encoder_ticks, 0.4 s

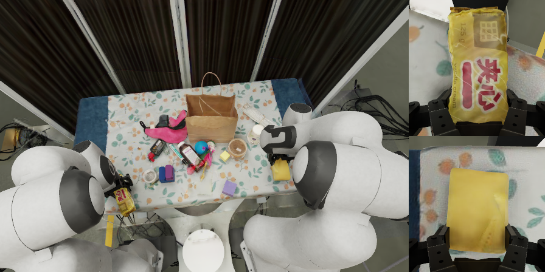R joints -31 9 10 -151 -11 142 123, 316 -386 41, -31 3 -95, 1 100 2, 56. L joints -22 8 35 -161 -12 147 139, 267 323 20, -32 -11 -94, -35 94 1, 49. Camera 61 -36 1045, 39 -3 -92, -11 -99 -2
1695,2147,2158,327,1925,3663,3453,56,1798,2143,2447,219,1909,3717,3633,49

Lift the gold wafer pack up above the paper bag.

1705,2187,2148,341,1881,3691,3488,46,1793,2116,2461,212,1932,3704,3620,48
